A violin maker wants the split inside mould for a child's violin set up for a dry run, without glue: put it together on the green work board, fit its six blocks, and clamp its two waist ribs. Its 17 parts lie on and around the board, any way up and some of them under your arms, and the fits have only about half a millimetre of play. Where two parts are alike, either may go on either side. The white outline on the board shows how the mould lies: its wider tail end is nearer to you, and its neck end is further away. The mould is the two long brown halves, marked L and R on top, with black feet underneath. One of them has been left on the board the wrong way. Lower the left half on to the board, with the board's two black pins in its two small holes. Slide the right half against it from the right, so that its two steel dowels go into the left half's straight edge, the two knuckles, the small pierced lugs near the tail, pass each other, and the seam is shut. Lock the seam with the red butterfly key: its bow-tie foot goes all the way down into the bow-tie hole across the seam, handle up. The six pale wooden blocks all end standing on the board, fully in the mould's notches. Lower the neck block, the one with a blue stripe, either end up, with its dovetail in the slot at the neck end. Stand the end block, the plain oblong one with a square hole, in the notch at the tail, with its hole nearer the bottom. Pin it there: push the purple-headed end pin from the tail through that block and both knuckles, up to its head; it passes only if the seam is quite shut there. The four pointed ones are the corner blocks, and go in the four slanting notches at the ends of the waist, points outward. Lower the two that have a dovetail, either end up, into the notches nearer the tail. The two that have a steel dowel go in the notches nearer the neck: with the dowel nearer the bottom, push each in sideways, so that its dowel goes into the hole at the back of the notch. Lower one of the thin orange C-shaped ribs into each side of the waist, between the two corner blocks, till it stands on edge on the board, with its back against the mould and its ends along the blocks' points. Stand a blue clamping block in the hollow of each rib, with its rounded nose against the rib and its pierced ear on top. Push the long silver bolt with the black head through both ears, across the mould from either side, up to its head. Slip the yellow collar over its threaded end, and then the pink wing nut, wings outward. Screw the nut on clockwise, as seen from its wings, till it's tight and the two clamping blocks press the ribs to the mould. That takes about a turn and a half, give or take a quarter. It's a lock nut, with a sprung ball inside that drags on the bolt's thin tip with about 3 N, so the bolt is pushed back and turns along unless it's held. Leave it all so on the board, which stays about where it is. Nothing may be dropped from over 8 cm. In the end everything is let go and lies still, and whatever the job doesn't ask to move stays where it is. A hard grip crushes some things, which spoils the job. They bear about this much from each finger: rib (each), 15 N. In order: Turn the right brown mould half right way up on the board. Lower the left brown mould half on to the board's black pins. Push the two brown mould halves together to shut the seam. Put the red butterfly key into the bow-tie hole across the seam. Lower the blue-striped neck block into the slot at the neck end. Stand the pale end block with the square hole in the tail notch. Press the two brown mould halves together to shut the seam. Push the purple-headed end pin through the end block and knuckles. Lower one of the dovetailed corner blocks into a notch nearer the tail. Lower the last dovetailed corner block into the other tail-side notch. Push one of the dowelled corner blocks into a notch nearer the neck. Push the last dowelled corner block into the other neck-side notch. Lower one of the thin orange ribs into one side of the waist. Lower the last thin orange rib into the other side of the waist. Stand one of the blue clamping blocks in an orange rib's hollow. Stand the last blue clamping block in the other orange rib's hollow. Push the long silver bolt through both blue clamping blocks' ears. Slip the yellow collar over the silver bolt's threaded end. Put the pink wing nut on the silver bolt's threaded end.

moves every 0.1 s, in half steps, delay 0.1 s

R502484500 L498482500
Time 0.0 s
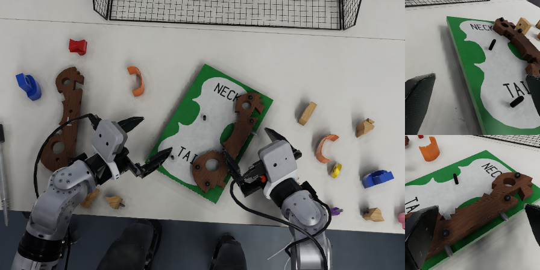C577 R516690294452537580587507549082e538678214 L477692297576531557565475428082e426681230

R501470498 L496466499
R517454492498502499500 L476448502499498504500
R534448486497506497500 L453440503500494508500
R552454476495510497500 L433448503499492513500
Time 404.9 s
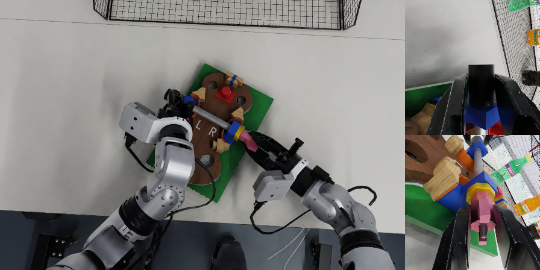C577 R517689295426517565532424556020e553657230 L483688314493560580536427558022e458680247

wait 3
R502500500485500508490
R502500500473500517490
R502500500462502523490
R502500501458502524490
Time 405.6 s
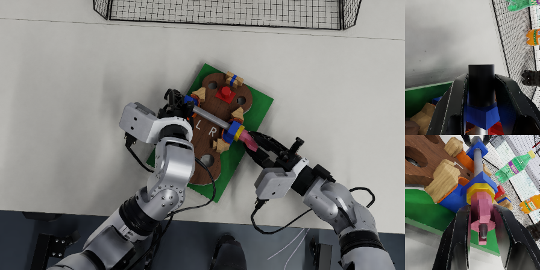C577 R517689295425519563538434564020e553657230 L483688314493560580536427558022e458680247

R502500501456500525490
R502500501456500525490
R502500501456502525490
R502500501458502524490
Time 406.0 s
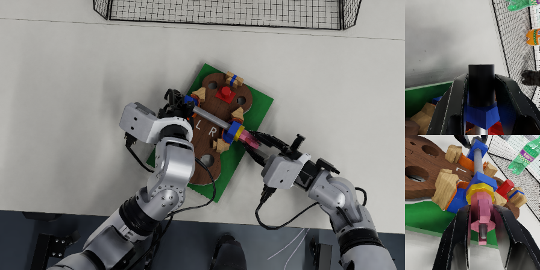C577 R517689295422523558545458578020e554656231 L483688314493560580536427558022e458680247

R502500501458502524490
R502500500456500525490
R500500500456500523490
R500500500456500523490
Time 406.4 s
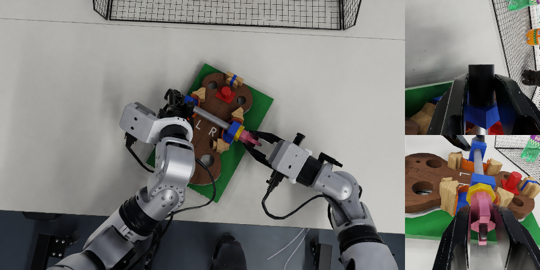C577 R516689295419525553549481585020e554655231 L483688314493560580536427558022e458680247

R500500500456500525490
R500500500456500525490
R500500500456500525490
R500500500456500525490
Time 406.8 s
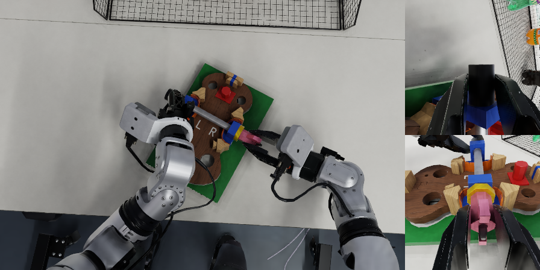C577 R516689295415526545550513586020e553654234 L483688314493560580536427558022e458680247

R500500500456500525490
R500500500456500525490
R500500500456500525490
R498500500456500525490
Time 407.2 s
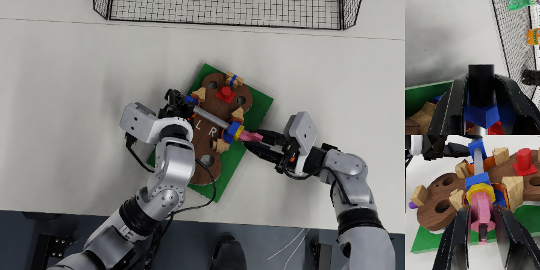C577 R516689295411524539545540579020e551654238 L483688314493560580536427558022e458680247

R498500500456500525490
R498500499456500525490
R500500498471500515490
R500500498485500508490
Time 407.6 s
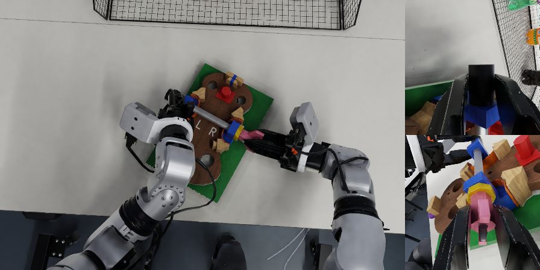C577 R516689295408520534539563567020e548654241 L483688314493560580536427558022e458680247

hold
hold
hold
R498500500 L500500500500500500514
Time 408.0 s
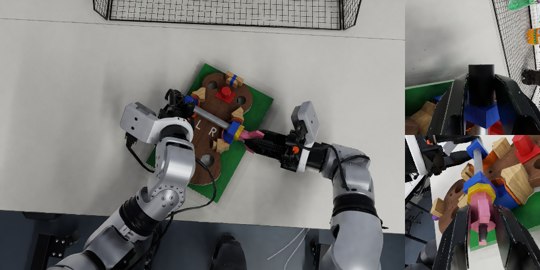C577 R516689295408520534539564566020e547654242 L484688314493560580536427558022e458680247

R500500500500500500490 L500500500500500500513
R500502502514502491490 L500498500500500500509
R499500502531502483490 L504492501
R499500502542500476490 L504492501
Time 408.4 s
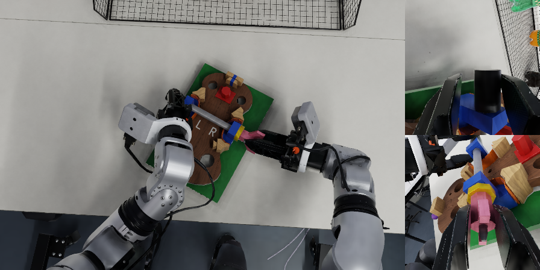C577 R516689294409521536541559569020e548654241 L482689314492561579536428559034e458680247

R499500502544500475490 L504492501
R499498502544500475490 L504494501
R499498502544500475490 L502496501
R499498502544500475490
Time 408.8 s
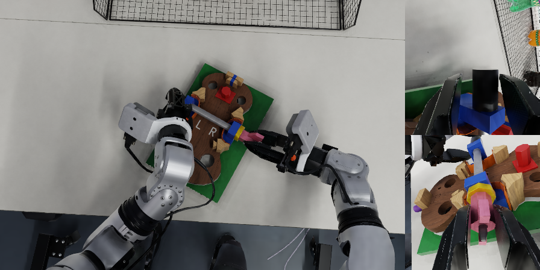C577 R516689295412524541547537580020e552654236 L483689314492560579536428559034e458680247

R499498502544500475490
R499498502544500475490
R499498502544500475490
R499498502544498475490
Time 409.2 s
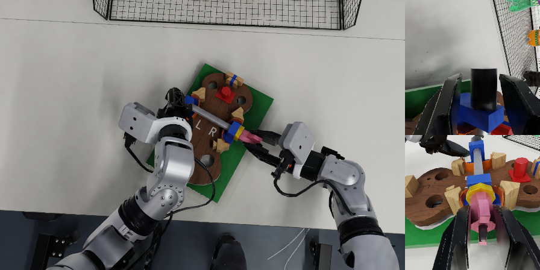C577 R516689295415526547550510586020e553654233 L483689314492560579536427559034e458680247

R499498502544498475490
R500500500544500475490
R500500500544500475490
R500500500544500475490
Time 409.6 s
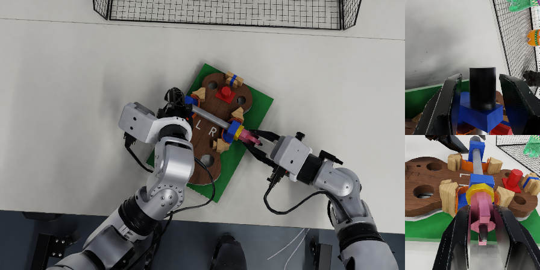C577 R516689295419525553550481585020e554655232 L483688314492560580536427558034e458680247

R500500500543500474490
R500500500544500475490
R500500498542500476490
R500500498542500476490
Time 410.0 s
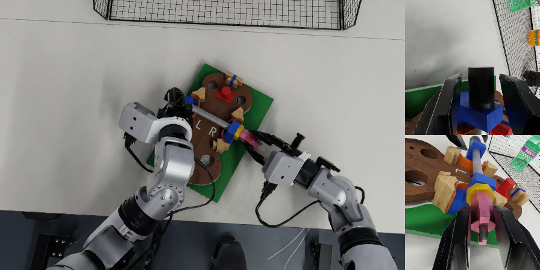C577 R516689295423523559545453576020e554656231 L483688314492560580536427558034e458680247

R500500498542500476490
R500500500542498476490
R500500500542498476490
R500500500527500483490e496514491
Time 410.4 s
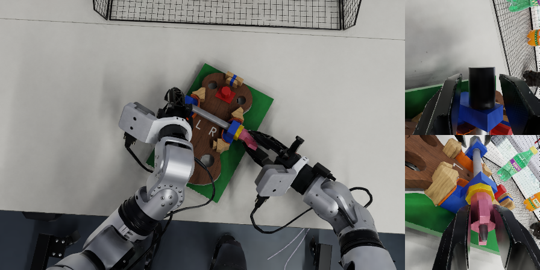C577 R516688295426517565535428560020e553657230 L483688314492560580536427558034e458680247

R500500500515500492490e498512490
L500500500500500500476
L500500500500500500476
L500500500500500500486
